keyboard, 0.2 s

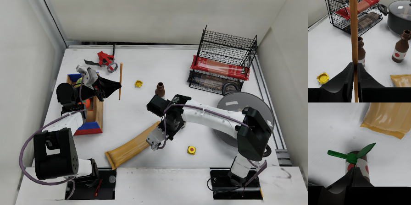R 88 859 356, -7 100 0, -74 -5 67, 0. L -143 706 479, 91 -9 40, 40 0 -92, 6. Camera 951, 1 87 49, 100 -1 0

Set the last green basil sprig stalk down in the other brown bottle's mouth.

R> d9 f12 s10 q1 x1 L> x6
